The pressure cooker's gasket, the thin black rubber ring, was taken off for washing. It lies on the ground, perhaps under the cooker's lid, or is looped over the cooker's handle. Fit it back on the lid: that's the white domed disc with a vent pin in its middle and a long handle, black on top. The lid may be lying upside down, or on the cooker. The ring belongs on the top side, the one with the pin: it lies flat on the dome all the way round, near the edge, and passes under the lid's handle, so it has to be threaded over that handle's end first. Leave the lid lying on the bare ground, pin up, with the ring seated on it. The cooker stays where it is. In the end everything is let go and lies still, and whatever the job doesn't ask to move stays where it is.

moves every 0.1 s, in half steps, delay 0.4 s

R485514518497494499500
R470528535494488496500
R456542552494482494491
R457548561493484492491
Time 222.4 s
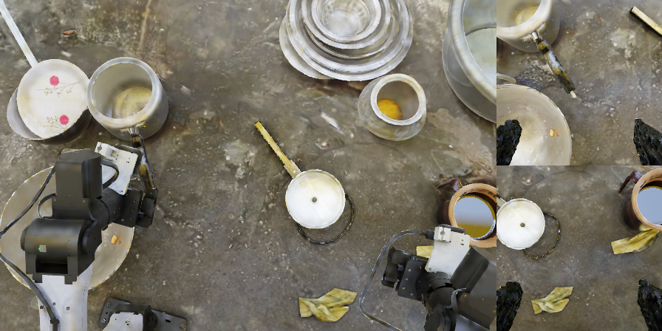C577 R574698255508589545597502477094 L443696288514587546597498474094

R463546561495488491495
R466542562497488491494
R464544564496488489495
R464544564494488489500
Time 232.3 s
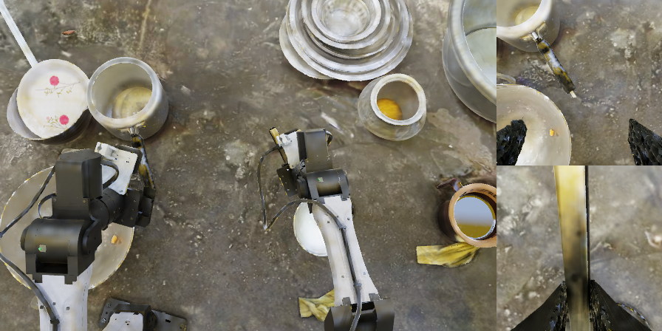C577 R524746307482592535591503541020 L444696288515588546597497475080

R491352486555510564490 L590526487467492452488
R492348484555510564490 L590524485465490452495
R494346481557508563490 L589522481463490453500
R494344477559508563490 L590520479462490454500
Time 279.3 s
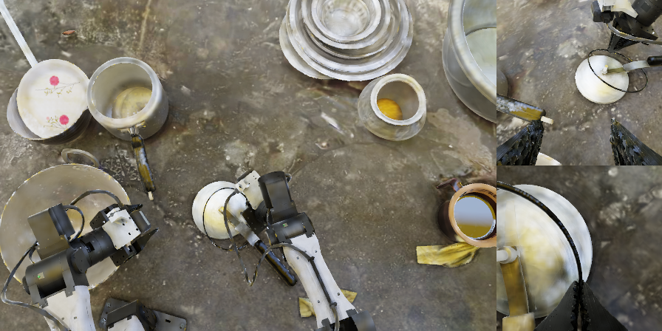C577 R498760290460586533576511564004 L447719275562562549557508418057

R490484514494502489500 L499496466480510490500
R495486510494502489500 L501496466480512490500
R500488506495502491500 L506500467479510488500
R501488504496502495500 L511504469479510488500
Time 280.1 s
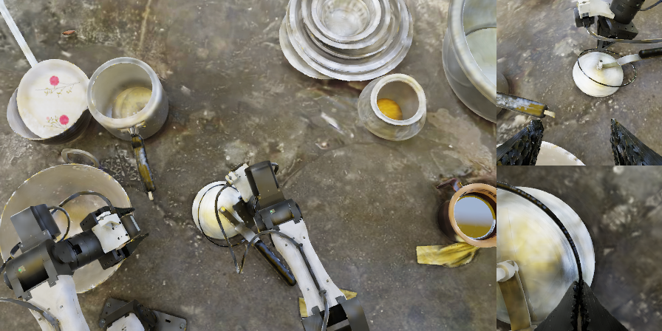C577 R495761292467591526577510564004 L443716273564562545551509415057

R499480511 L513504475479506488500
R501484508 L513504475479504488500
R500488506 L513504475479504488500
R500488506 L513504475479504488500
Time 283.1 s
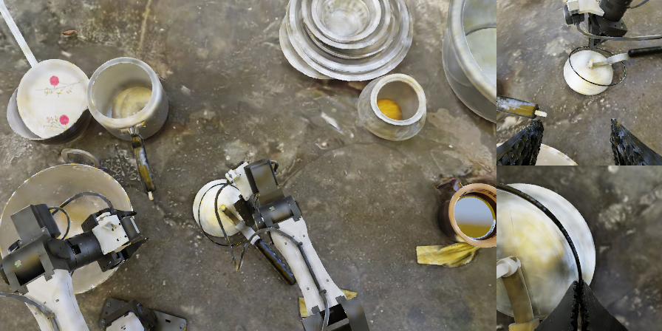C577 R496760293469592525577509563004 L444716271567562540549504413057

R498496501 L506502487492500494500
R498496501 L506502487492500494500
R498496501 L506502487492500494500
R498496501 L507502489492500494500
R498496501 L507502489492500494500
R498496501 L507502489492500494500
R498496501 L507502489492500494500
L507502489492500494500
R498496501 L507502489492500496500
L506500492495500497500
L504500494
L503500495
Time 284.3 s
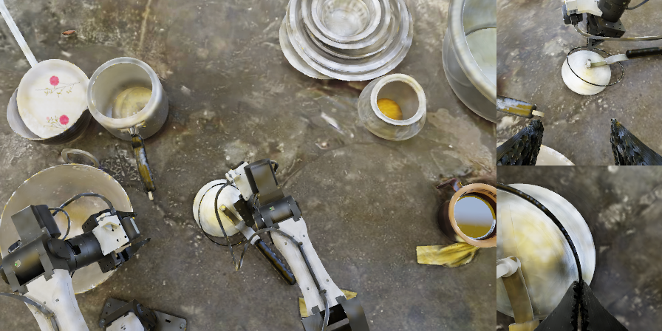C577 R496760293469592525578509562004 L444716270568562539549502413057

hold
hold
hold
hold
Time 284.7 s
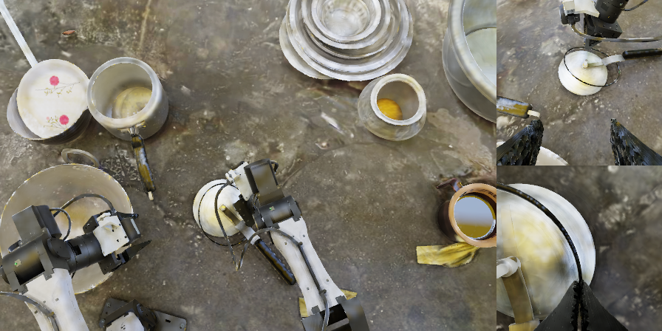C577 R496760293469592525578509562004 L445716270568562538549500413057

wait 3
R496500508503502491500
R494502513503504482500
R494504519503506476500
R498508520500508475500
R509526516494512470500
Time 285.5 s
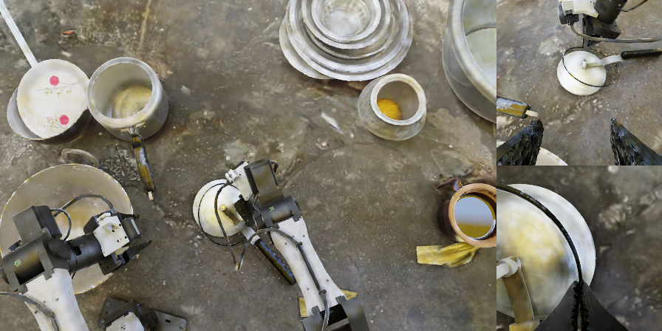C577 R496760293469592526578509563004 L445716269569562538549499413057

R520544508489514466500
R521548506488512464500
R523544499488510470500
R527546493488508477500
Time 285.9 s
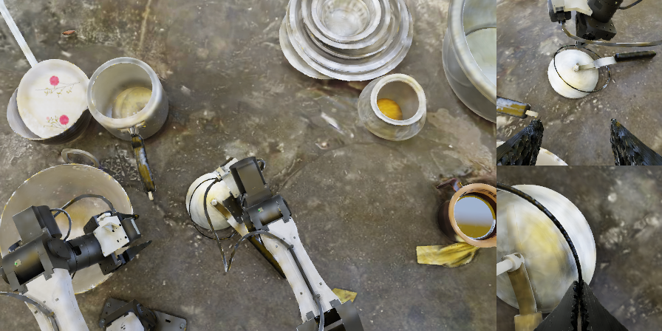C577 R491755296473591532578501563004 L445716269569562538549499413057

R530548490487506481500
R528546491486506484500
R528546489486506484500
R526546489486504484500
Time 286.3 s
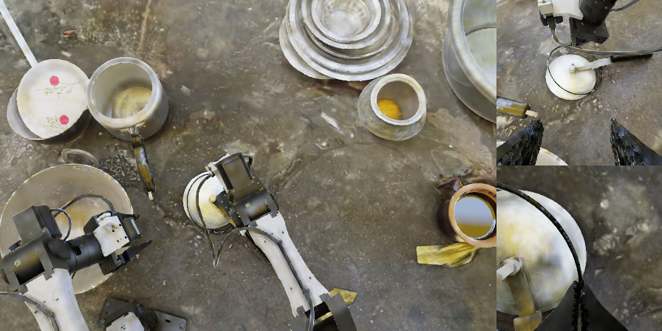C577 R490755298482592534579493561004 L445716269569562538549499413057

R527546491486504484500
R527546491486504484500
R527546491486504484500
R527546491486504484500
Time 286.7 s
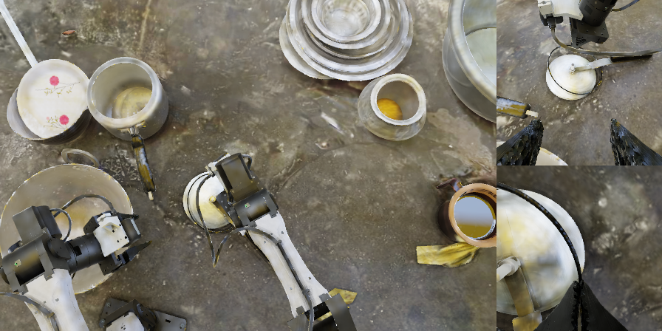C577 R490755298483593534580493560004 L445716269569562538549499413057

R527546491486504484500
R527548491486504484500
R525546492487504485500
R525548492487504485500
R525548492487504485500
R525548492487504485500
R525548492487504485500
R525548492487504485500
R525542492489504485500
R519526494492502490500
R515512495497502491500
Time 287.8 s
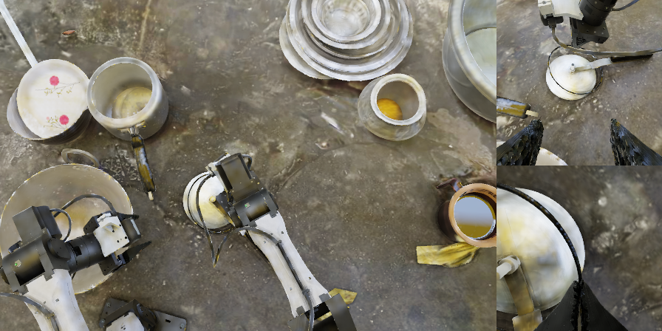C577 R490755298484593533580493560004 L445716269569562538549499413058

R514508498497502492500
R514508498497502492500
R514508498497502492500
R512508498497500492500
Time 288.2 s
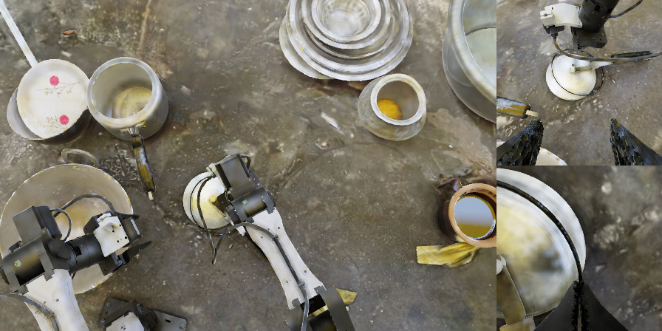C577 R491760297487594530580492559004 L445716269569562538549499413058

R512510498497500492500
R512510498498500494500
R512510498498500494500
R511510496498500494500
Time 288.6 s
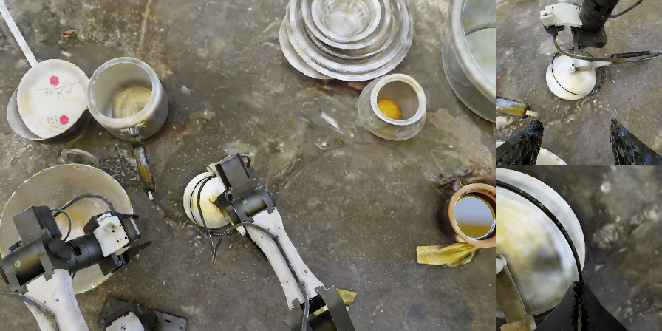C577 R492760297487595530580492559004 L445716269569562538549499413058

R511510496497500492500
R511510496497500492500
R511510496498500494500
R512510498498500494500
R512510498498500494500
R511510496497500492500
R511510496497500492500
R511510496498500494500
R512510498498500494500
R512510498498500494500
R511510496498500494500
R511510496498500494500
R511510496497500492500
R511510496497500492500
R511510496497500492500
R512510498498500494500
R511510501496500493500
R506512504494500494500
R503512508491498492500
R502512506490498495500
R500510506488498496500
R499510504488498496500
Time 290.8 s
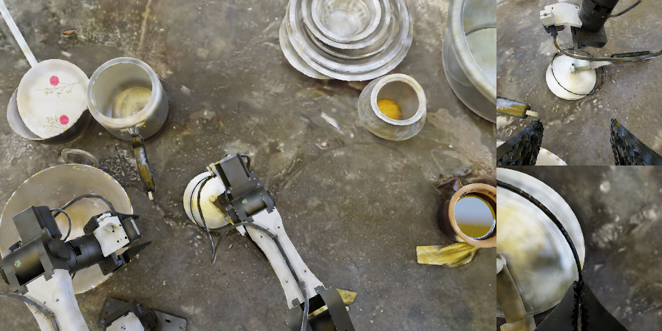C577 R492760297488595529580492559004 L445716269569562538549499413058

R499510504489498497500
R501510502487498498500
R499510503487498498500
R497510503487498500500
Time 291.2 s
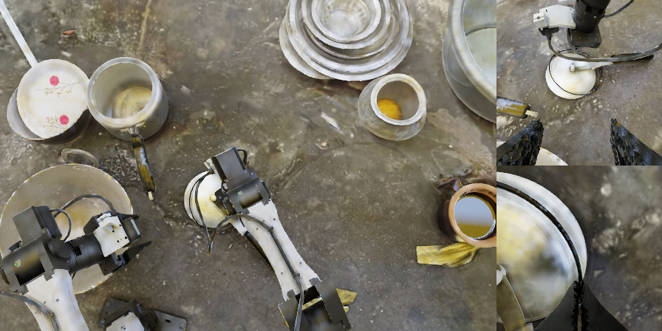C577 R491760299490596526580493559004 L445716269569562538549499413058

R501510497489498499500
R504508492490498501500
R504506492492498503500
R504506494494498502500
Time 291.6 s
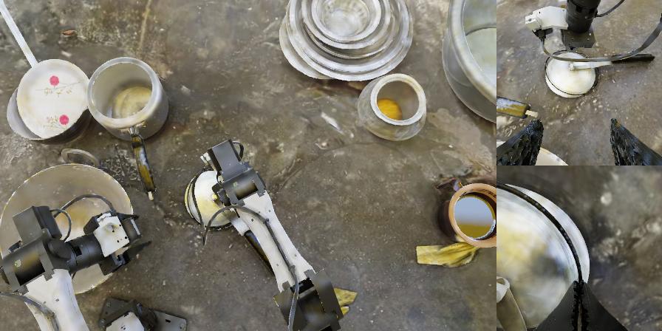C577 R489761301491597523580493560004 L445716269569562538549499413058

R504506494494498502500
R504506494494498502500
R504506494494498502500
R504506494494498502500
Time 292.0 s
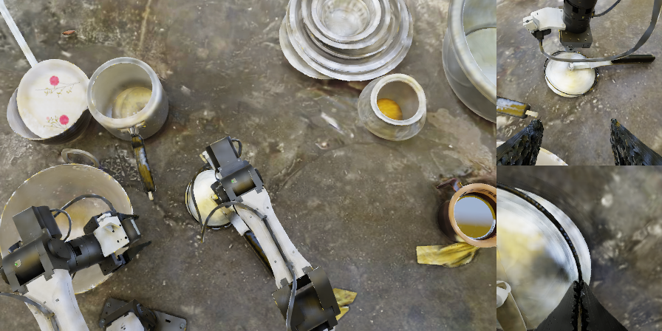C577 R489761302492598521580494560004 L445716269569562538549499413058

R504506494494498502500
R504506494494498502500
R503506497
R501504497
R501504496
R501504496
R501504496
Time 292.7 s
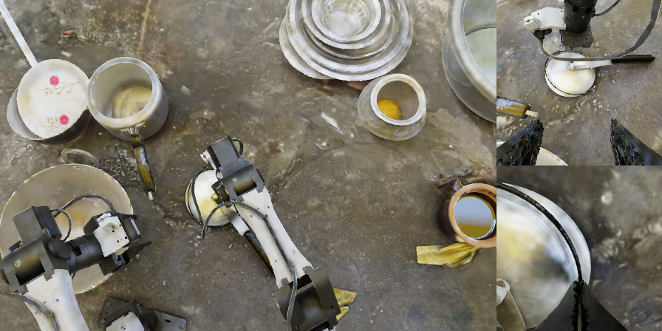C577 R490761302492598520580494560004 L445716269569562538549499413058

R501504497
R501504496
R501504496
R501504497
R501504496
R501504496
R501504497494498502500
R501504497492498503500
R499504498489498504500
R499504498489498504500
R499502498489496504500
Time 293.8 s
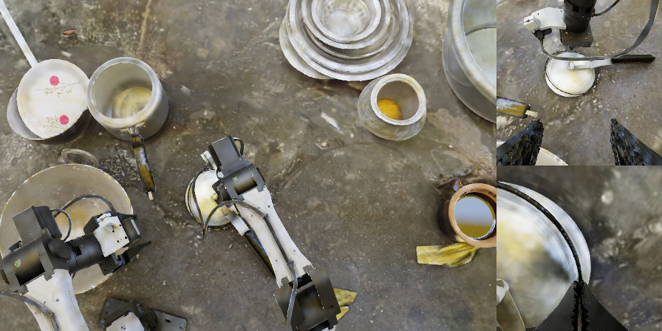C577 R490762302492598519580495560004 L445716269569562538549499413058

R499500496489496504500
R497500499491496503500
R496500499491498505500
R494500500493498504500
